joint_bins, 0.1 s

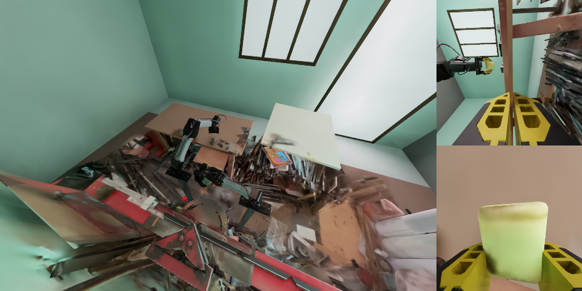R joints 169 138 108 -33 -14 -28, -558 -236 18, -47 -14 -87, -33 94 2, 49. L joints -99 184 115 68 82 92, -240 -184 -110, -100 1 0, 0 0 -100, 2. Camera 355 182 920, -62 -25 -74, -38 93 0

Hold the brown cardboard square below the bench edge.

130 143 149 124 127 129 105 129 129 128 129 128 128 0
